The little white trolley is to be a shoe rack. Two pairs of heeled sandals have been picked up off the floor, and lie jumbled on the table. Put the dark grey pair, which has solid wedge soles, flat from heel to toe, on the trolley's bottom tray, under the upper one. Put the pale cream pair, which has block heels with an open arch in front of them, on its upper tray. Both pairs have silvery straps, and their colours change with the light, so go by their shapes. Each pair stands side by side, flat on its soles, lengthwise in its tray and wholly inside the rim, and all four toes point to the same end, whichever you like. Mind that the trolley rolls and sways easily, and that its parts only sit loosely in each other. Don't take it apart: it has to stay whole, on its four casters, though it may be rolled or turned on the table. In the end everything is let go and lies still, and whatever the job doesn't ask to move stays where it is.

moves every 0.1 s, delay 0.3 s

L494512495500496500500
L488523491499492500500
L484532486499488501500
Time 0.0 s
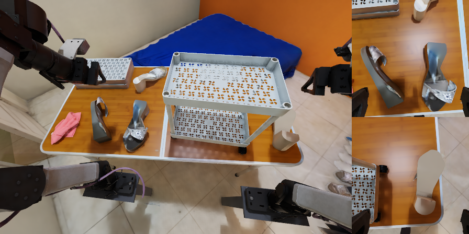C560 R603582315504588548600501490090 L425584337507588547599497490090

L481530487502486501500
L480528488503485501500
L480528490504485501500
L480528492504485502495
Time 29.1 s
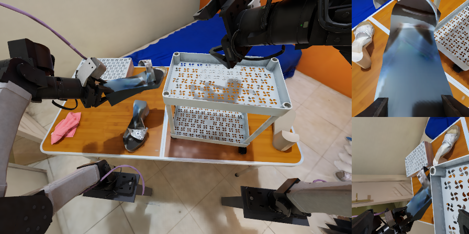C560 R521550331441543568550586489085 L445592329561566544558501419039

R543530490490500486500 L538528488492528492490
R543528489490500487500 L540523491491525491490
R543526488491500487500 L540520493492521490490
R541525487491500488500 L541515495492518490490
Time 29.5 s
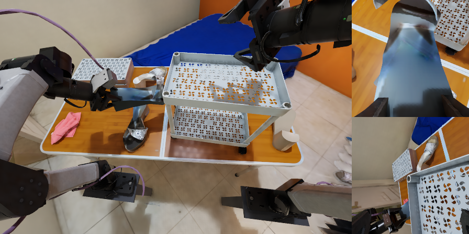C560 R535553329449552568558580482088 L450602330568569525533502406039

R541525487490499488500 L542512497492516489490
R541526487490499488500 L543511498491515489490
R541526486489499488500 L544509499491514489490
R539526485489499489500 L542506497492512489490
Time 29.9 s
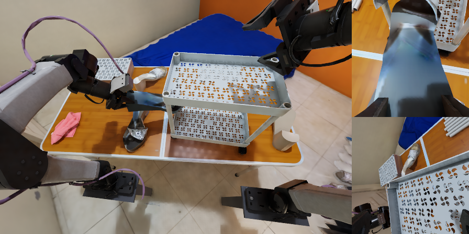C560 R550555327457559568564574477088 L461610333573568510512502401039

R539526484489498489500 L539503495491511489490
R538527483489498490500 L532501492490509490490
R537528483489498490500 L526499490489507491490
R535531482488498490500 L520498487489505493490
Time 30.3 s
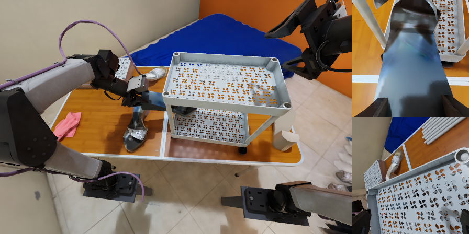C560 R564559324466566567569566470088 L473614336576565500497504400039

R534535481486497491500 L516497485488504493490
R533541481484497491500 L515498484488504494490
R531545482483497492500 L514499484487503494490
R528548482483497492500 L514499484487503494490
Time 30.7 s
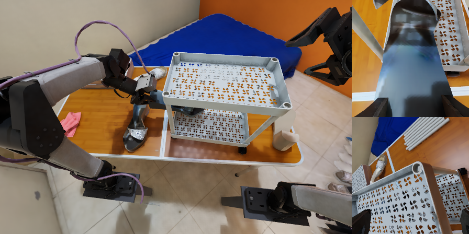C560 R577562321475572565574557465088 L479615338578563496490506401039

R527548482483497492500 L513499484486503494490
R526549481483497492500 L513499484486503494490
R525550481483497491500 L513499483486503495490
R522552480482497491500 L511498482486503495490
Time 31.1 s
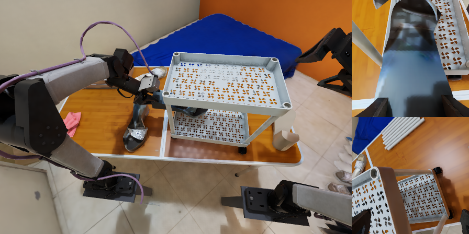C560 R588572317481580557577548458088 L482616338578562494488506401039

R521552481483497491500 L508497482486502495490
R520551482483497491500 L506497483486501495490
R521551483484497491500 L505497482486501496490
R520551482484496491500 L504498482486501496490
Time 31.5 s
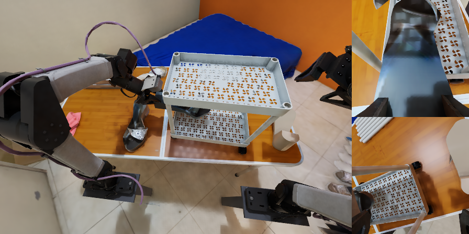C560 R594584313487588546581536454088 L484616338579561492485507401039

R521551482484496492500 L504498482486501496490
R520550481484496492500 L504498483487501496490
R520550481484496492500 L503498485489500497490
R518550481483496492500 L501498488491500498490
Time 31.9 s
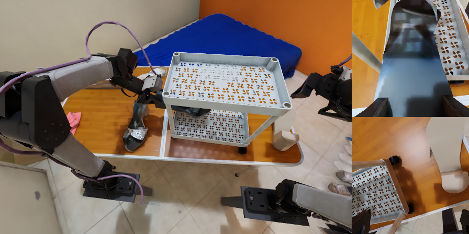C560 R600597309493593535584524452088 L485616338579560491485505401039

R516547482484496493500 L500499492494500500490
R514542483484496494500 L499500494496500501490
R512538484485497496500 L499501498
R510534485486497497500
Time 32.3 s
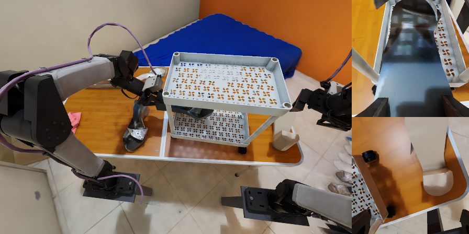C560 R604608306499597526587513453088 L486615335581557486485497401039

R508531484486498498500
R505527485487498499500
R503526485487498500500
R502525484487499500500
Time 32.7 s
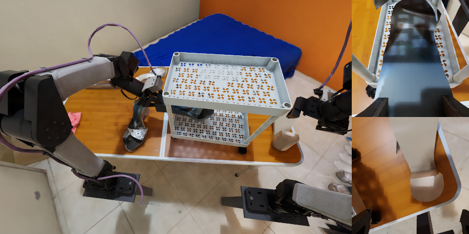C560 R608614305504598521589506454088 L486615334581557485485495401039

R502526483487499500500
R502526482487499500500
R501525482487499500500
R500522483488499501500
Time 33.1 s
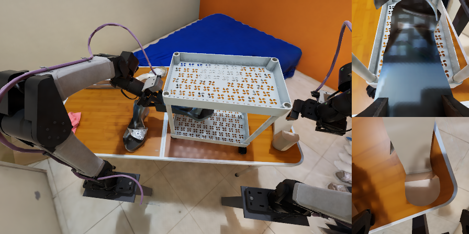C560 R609617305506598518589503455088 L486615334581557485485495401039

R500520483488499501500
R499518484489499502500
R498518483489500502500
R498518483489500502500
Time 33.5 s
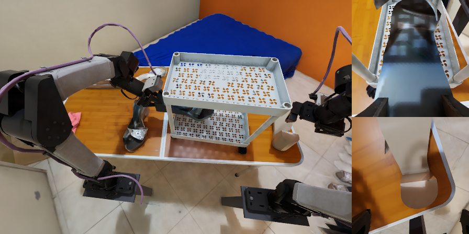C560 R610619305507598517590501456088 L486615334581557485485495401039

R497518483489500502500
R498514485490500502500
R498508489493500502500
R499503493496500501500
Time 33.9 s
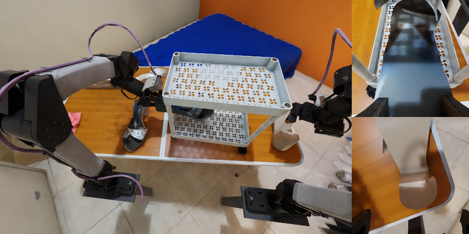C560 R610621304507599513590500456088 L486615334581557485485495401039

R499501495
R499500497
hold
hold
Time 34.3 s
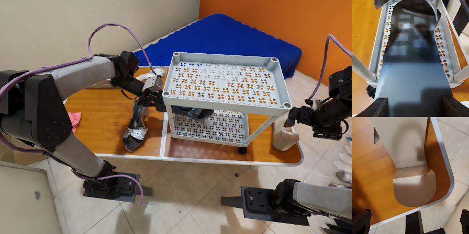C560 R610623302506599508590498456088 L486615334581557485485495401039

hold
hold
hold
L507507497500502500490
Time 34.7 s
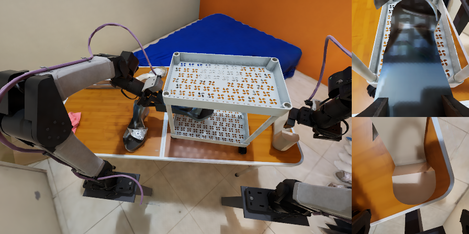C560 R610623301506600507590498456088 L486615334581557485485496401039

L514514494500503500490
L522519491499505500490
L524522488498505501490
L526520488497504501490
L527515488497504501490
L528513489498503500490
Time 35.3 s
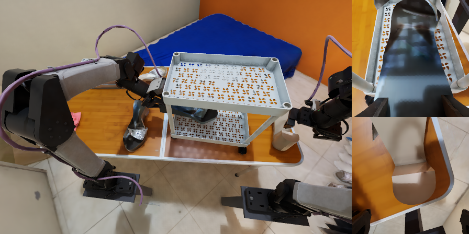C560 R610623301506600507590498456088 L492619332580557481479497402039

L528514488498502500490
L524519490499500499490
L519523492498499499490
L514524495499498499490
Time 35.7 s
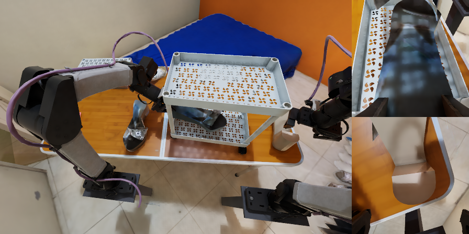C560 R610623301506600507590498456088 L502622328578557475472496404039

L511520498
L507517499
L504515500500499498490
L501515500
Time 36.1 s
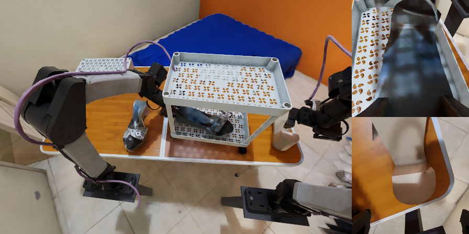C560 R610623301506600507590498456088 L507628324578556473471495404039

L500515498
L500513497
L500512496
L501512496
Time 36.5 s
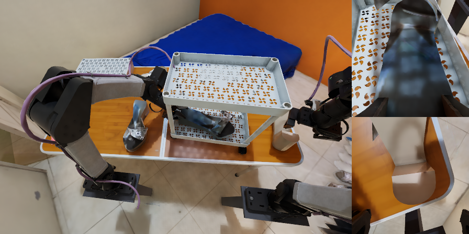C560 R610623301506600507590498456088 L509631325579556474472496404039

L500510496
L499507496
L499505497
L498504496
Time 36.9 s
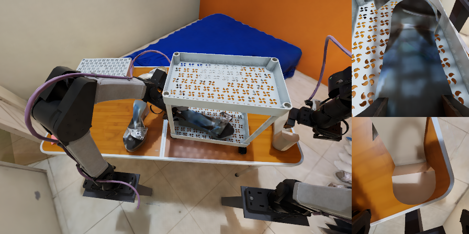C560 R610623301506600507590498456088 L509634325579555474472496404039

L498504496
L498505496
L499503497
hold
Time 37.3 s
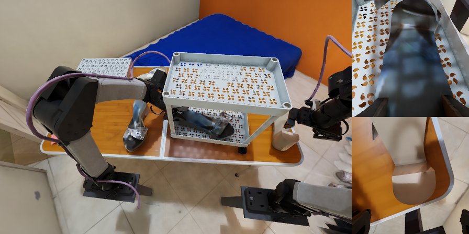C560 R610623301506600507590498456088 L509634325579555475472496404039

hold
hold
hold
hold
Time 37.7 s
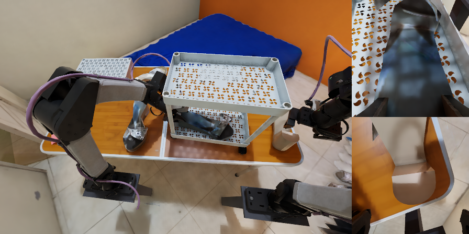C560 R610623301506600507590498456088 L509635324579555475472496404039

L501501497500500500490
L503503496500500501490
L500511496499499504490
L497518498500498507490
L495517501500497507516
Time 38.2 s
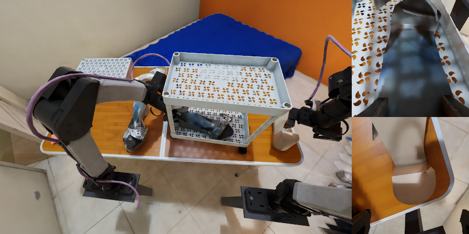C560 R610623301506600507590498456088 L509636323579555474472495404039

L495515502501497506516
L495515502500497507515
L495514502500498507500
L494514502500498507500
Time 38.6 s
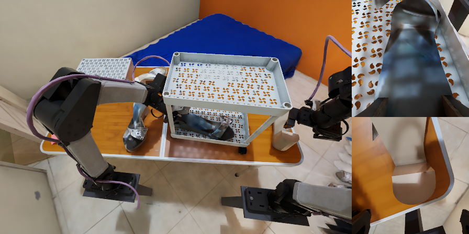C560 R610623301506600507590498456088 L510637322579555474472494404053

L494514502501498507500
L492506503500498503500
L489496504499499498500
L487486504497500493500
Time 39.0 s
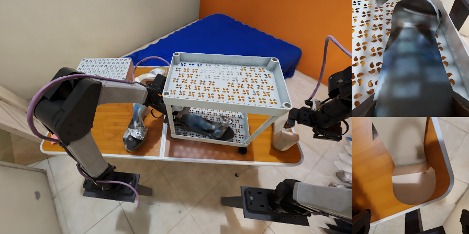C560 R610623301506600507590498456088 L509638322579556474473494404054

L486478503497500488500
L486472503497501485500
L488468501497502484500
L489463501498503483500
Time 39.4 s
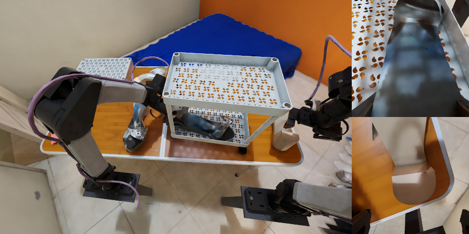C560 R610623301506600507590498456088 L507637324580554475475493404054

L489460501499503482500
L490458503500502481500
L490456504500502480500
L497468510504497487460
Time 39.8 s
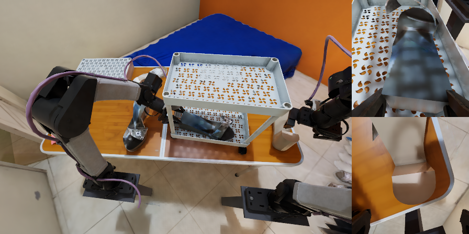C560 R610623301506600507590498456088 L503632325586543472473491404054

L503481514506494493460
L507490516507491497464
L506494515506492499485
L506497516505492500500
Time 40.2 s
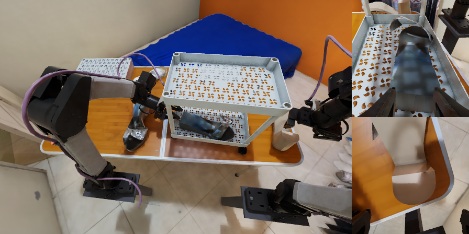C560 R610623301506600507590498456088 L501626326591533474475493404015

L506496515505492499500
L506497513504492499500
L505497512504492499500
L506496513505492499500
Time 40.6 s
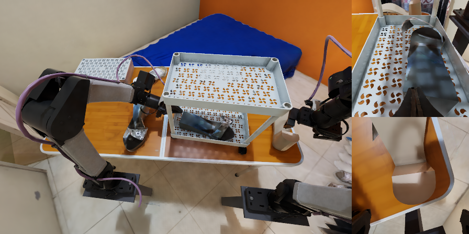C560 R610623301506600507590498456088 L503627330592533481482494402000

L505496513505492499500
L505496513504493499500
L503495511504495499500
L502494509504496499500
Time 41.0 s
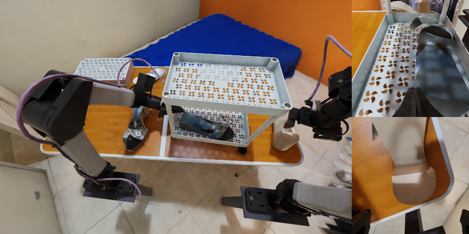C560 R610623301506600507590498456088 L504629332593533487488494401000

L501496506503497499500
L500497504503498500500
L500496503503499500500
L500496503503499500500
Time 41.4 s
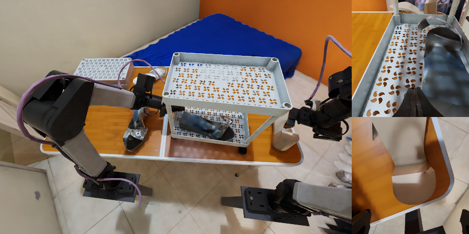C560 R610623301506600507590498456088 L505629334594533491492495400000

L500496503
L500496502
L501496501
L500496501
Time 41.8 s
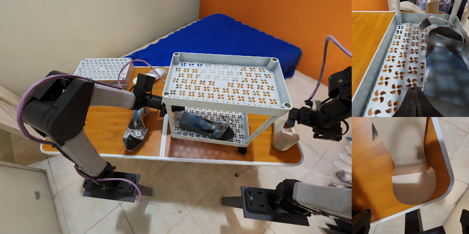C560 R610623301506600507590498456088 L505629334594533492493496400000

L500496500
L500497500
hold
hold
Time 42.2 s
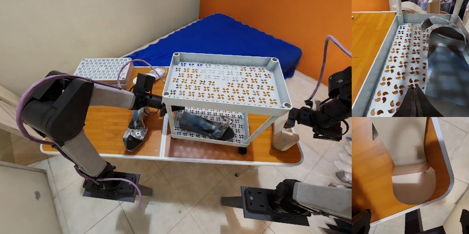C560 R610623301506600507590498456088 L505628335594533493493497400000

hold
L503503499500496501500
L505505499500493502500
L508508499499490504500
L509507503500488505500
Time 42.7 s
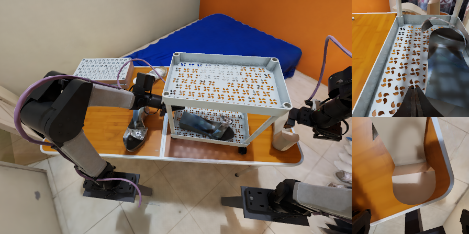C560 R610623301506600507590498456088 L505628335594533493494498400000

L510507506500488507500
L509508506500488509500
L509509506500491511500
L507511506499493512500
